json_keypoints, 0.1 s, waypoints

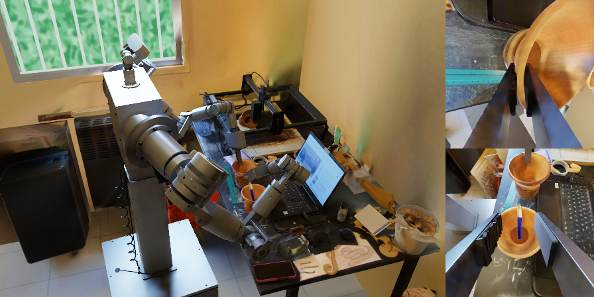R 422 -203 233, 0 67 -74, 100 0 -1, 35. L 452 65 121, 0 -48 -88, 0 -88 48, 7. Camera -259 -1455 1356, 31 77 -56, 93 -37 0
{"right": {"points": [422.4, -283.8, 321.6, 394.6, -203.2, 232.8, 449.9, -203.4, 232.5]}, "left": {"points": [452.3, 123.3, 226.4, 452.3, 53.6, 127.7, 452.4, 77.0, 114.8]}}

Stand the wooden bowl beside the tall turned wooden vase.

{"right": {"points": [422.8, -283.0, 324.0, 395.1, -202.5, 235.0, 450.6, -202.8, 234.8]}, "left": {"points": [451.5, 123.0, 214.9, 452.6, 56.6, 114.4, 452.4, 74.1, 104.8]}}
